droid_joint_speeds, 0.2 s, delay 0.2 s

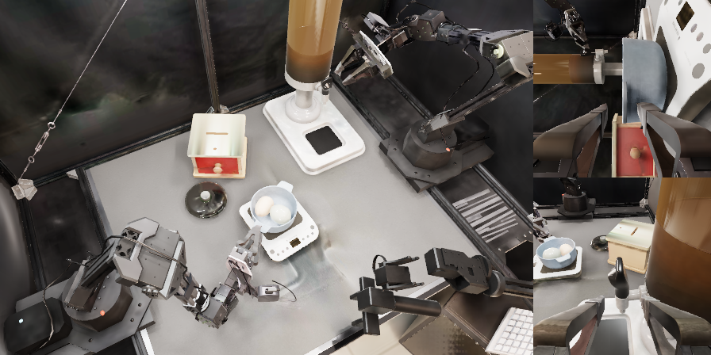R joints -95 -25 51 66 80 -115, 216 -291 227, 5 90 -43, 100 -6 -1, 37. L joints -38 34 48 108 89 -81, -27 84 88, 59 -81 0, 0 0 -100, 27. Camera -411 264 977, 48 -26 -84, -46 -89 1

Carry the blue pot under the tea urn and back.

[0.00, 0.00, 0.00, 0.00, 0.00, 0.00, 0.31, 0.01, 0.02, 0.01, 0.04, 0.03, -0.03, 1.00]
